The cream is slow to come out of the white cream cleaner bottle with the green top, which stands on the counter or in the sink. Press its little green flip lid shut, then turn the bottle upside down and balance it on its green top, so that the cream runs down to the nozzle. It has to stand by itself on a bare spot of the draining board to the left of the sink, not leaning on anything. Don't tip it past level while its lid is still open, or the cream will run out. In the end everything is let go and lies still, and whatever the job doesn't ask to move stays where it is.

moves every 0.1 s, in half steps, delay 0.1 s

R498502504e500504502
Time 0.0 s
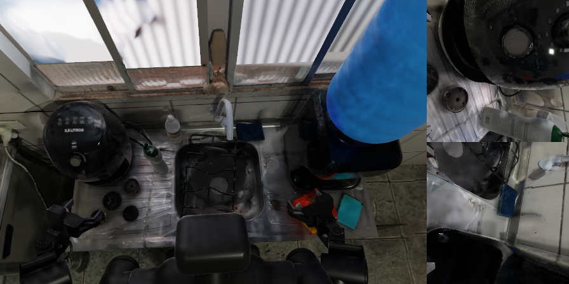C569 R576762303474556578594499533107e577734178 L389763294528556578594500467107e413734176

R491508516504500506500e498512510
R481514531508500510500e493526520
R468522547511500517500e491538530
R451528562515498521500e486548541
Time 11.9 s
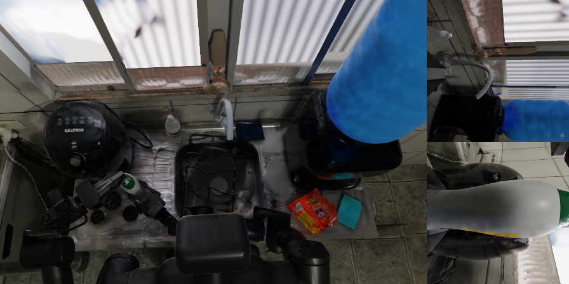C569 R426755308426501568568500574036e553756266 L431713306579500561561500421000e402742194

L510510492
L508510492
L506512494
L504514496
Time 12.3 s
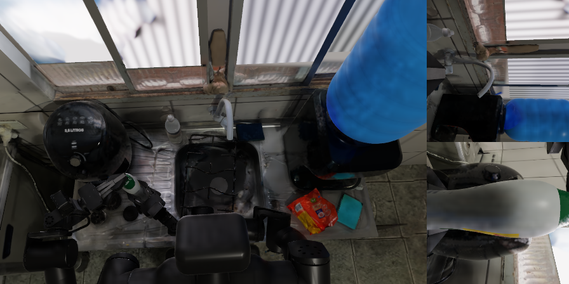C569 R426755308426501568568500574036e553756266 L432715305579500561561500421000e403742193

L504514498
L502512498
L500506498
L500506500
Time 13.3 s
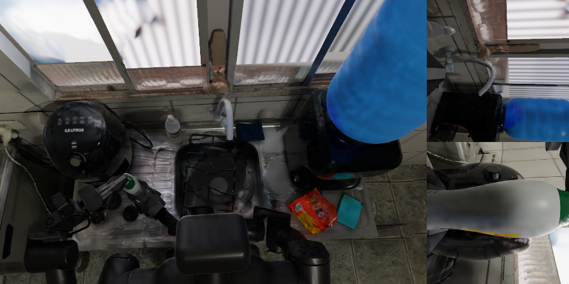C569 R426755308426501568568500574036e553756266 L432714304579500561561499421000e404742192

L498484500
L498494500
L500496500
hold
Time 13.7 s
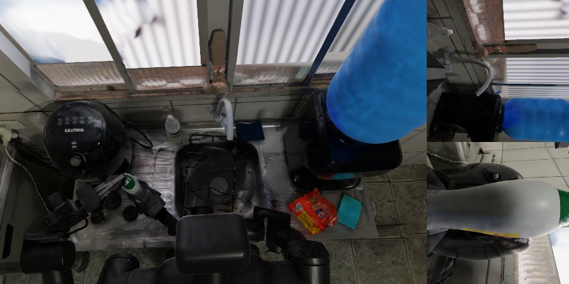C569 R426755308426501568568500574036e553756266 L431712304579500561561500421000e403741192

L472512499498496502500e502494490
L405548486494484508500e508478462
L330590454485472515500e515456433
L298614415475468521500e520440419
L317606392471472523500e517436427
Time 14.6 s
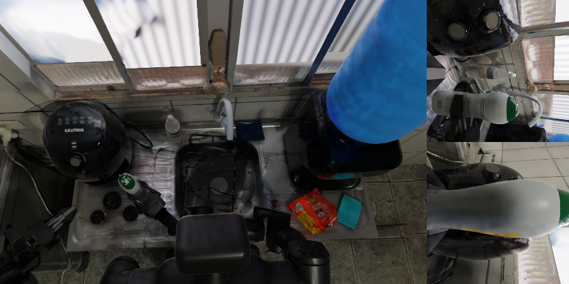C569 R426755308426501568568500574036e553756267 L387736284561526575577500437000e407728175

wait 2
R500500500517500487490
R500500500531500473490
R500500498550498454490
R500500498565498439490
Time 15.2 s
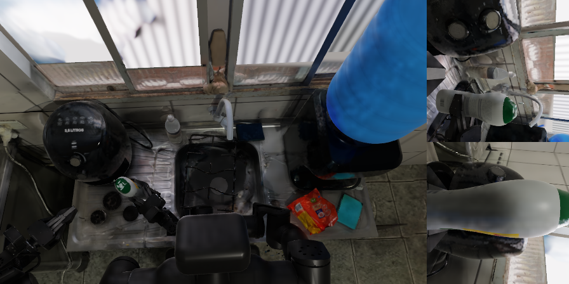C569 R425755308427500568566478572036e552754271 L388736284561526575577500437000e407728175

R500496500571498437490
R498492498573498437490
R498494498573498437490
R496492496573496437490
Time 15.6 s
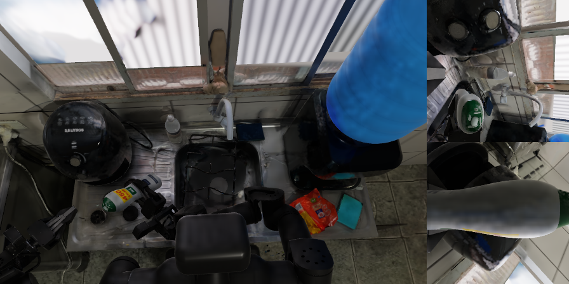C569 R426755308427501568536416540036e548745283 L388736284561526575577500436000e407728175

R496494498573498435490
R500504496569502437490e499562428
R508516498580506424490e505556436
R514518497596508408490e508534460
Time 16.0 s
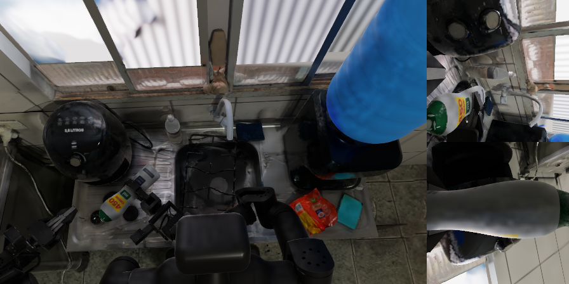C569 R424752309424498565511401510036e544744284 L388736284561526575577500436000e407728175

R518518493613508397490e506508492
R520520495623510387490e505480524
R526520501631512384490
R529518513635514386490e505434570
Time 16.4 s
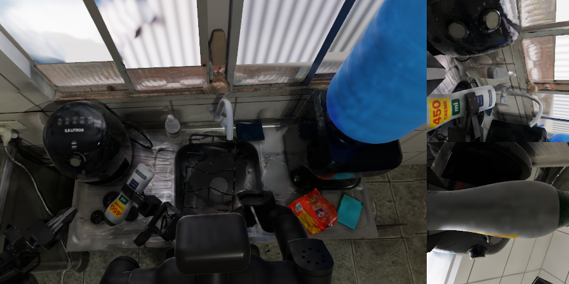C569 R422753305421503562466415460036e544743284 L388736284561526575577500436000e407728175

R529508523629514400490e503426570
R525498531608512417490e501430562
R511490525562504453490
R502488506537498472490
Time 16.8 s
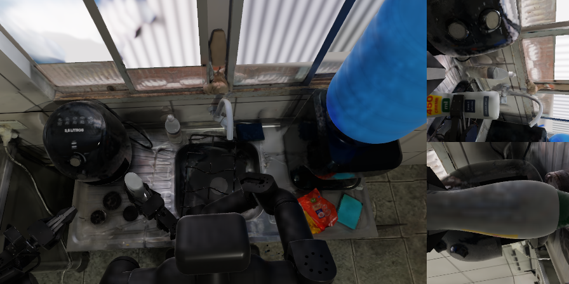C569 R425755308426501567433490427036e544733294 L388736284561526575577500436000e407728175

R502496504519500485490
R502494504e504504498
Re506508494
R504500504
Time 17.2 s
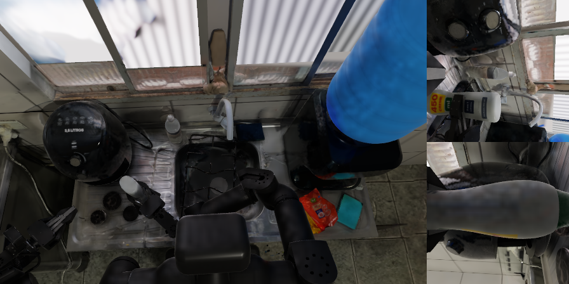C569 R425754308426500567433501426036e544730296 L388736284561526575577500436000e407728175

R504500506
R502500506
R502500504
hold
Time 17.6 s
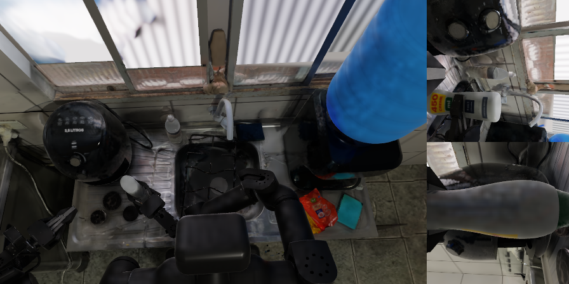C569 R425755308426500567433501426036e544730296 L388736284561526575577500436000e407728175

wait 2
R500508500
R500516500
R500522498e511534476
R500522496502498500490e515540473
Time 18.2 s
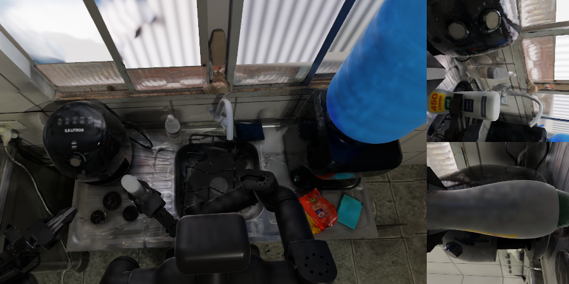C569 R425756308426499567433501426036e544732295 L388736284561526575577500436000e407728175

R504522500
R502520500
R498514498
R498514496e509528474
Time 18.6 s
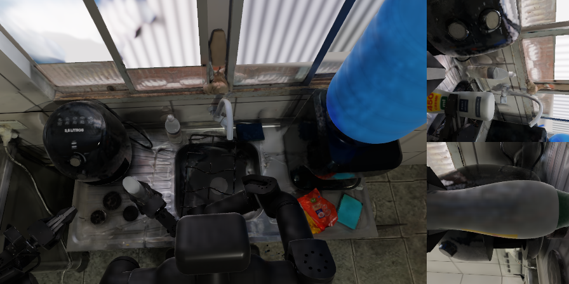C569 R426760309426499568432501426036e546737290 L388736284561526575577500436000e407728175

R498512494500500502490e511532470
R504514498
R500512498
R498510498
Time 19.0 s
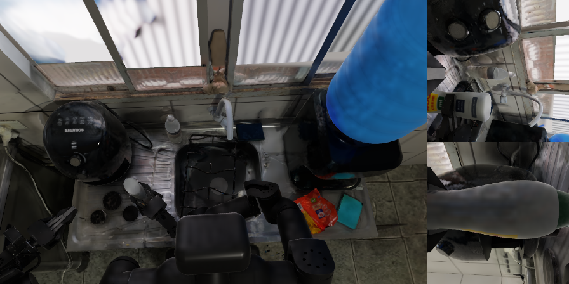C569 R426762308426498568432500426036e547741287 L388736284561526575577500436000e407728175

R498510498e507520480
R498508496e509524476
R502514500
R500512498
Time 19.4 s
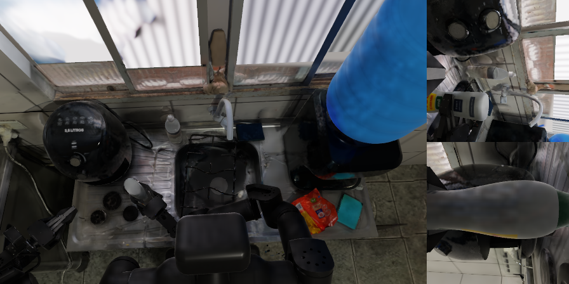C569 R426764308426498567433500426036e548744284 L388736284561526575577500436000e407728175

R498510498
R498508496e505516482
R498510496e505518478
R502510498
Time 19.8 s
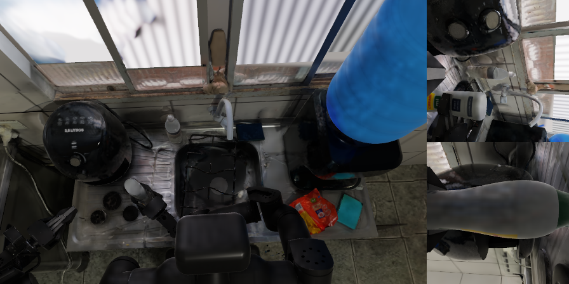C569 R426765308426497567432500426036e549746282 L388736284561526575577500436000e407728175

R500508496
R500508496
R500508496
R500508496
R500508496
R500506496
R500506496
R500506498
R500506498
R500506498
R500504498
R500504498
R500504498
R500504498
R500504498
R500504498
R500504498
R500504498500500500540 L500500500500500500540
R500504498500500500540 L500500500500500500540
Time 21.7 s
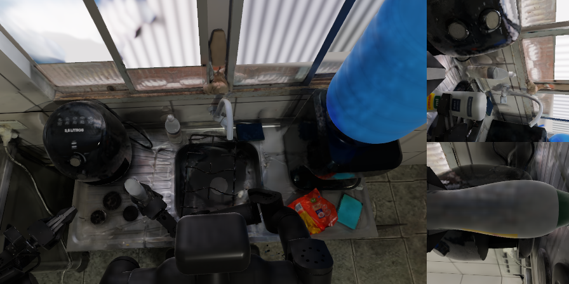C569 R426765308426498568432500426039e549747281 L388736284561526575577500436005e407728175

R500500500500500500540 L500500500500500500540
R500490506502500502540 L500500500500500500540
R500490506502500502533 L500500500500500500540
R500492506502500502521 L500500500500500500540
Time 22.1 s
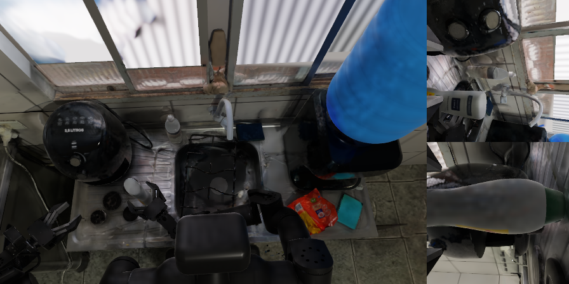C569 R426766307426499567433500426092e549747280 L388736284561526575577500436062e407728175

R500496504502500500508 L500500500500500500537
L500500500500500500523
L500500500500500500511
hold
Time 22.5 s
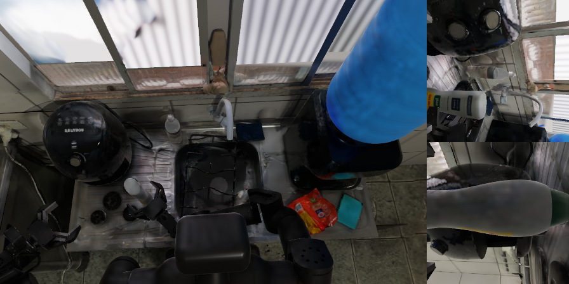C569 R425766308426498567433500426107e549747281 L388736284561526575577500436106e407728175

hold
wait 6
R506492494
R513482489
R515478485
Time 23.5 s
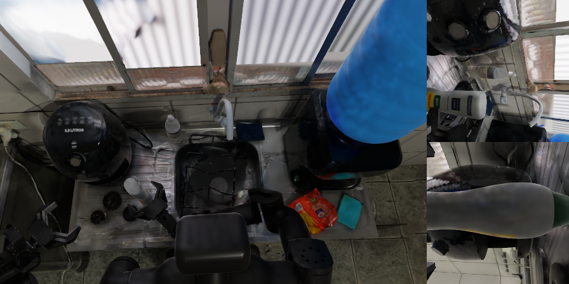C569 R427764307426498568432501426107e550747281 L388736284561526575577500436107e407728175

R513484487
R511492486e519510489
R511494484498498500500e521512485
R513494485
